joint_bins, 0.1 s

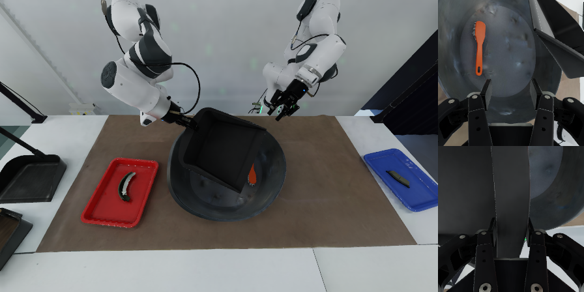R joints 22 4 -9 -100 35 98 40, 511 -123 291, -20 53 -82, -57 -75 -34, 40. L joints -45 -39 25 -145 -17 141 -11, 456 234 307, 36 -56 -75, -5 -81 58, 55. Camera 977 -40 803, -58 4 -81, 3 100 3

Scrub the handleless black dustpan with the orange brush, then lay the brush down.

131 125 131 123 117 136 125 0 132 130 121 128 136 128 124 160
